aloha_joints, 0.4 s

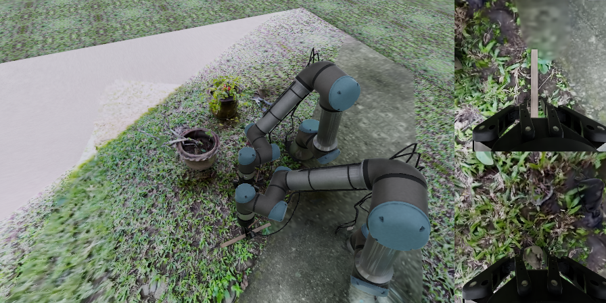R joints 99 -77 126 -139 -84 -46, 420 -73 31, -3 10 -99, -82 57 8, 47. L joints 52 -74 115 -123 -84 -50, 476 138 57, -4 17 -98, -20 96 18, 37. Camera 645 492 1130, -13 -62 -78, -98 21 0
[0.906, -1.286, 2.006, -2.154, -1.460, -0.878, 0.42, 1.733, -1.338, 2.198, -2.422, -1.468, -0.796, 0.54]

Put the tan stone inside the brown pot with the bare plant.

[0.911, -1.289, 2.004, -2.154, -1.466, -0.872, 0.61, 1.734, -1.342, 2.197, -2.423, -1.468, -0.796, 0.05]
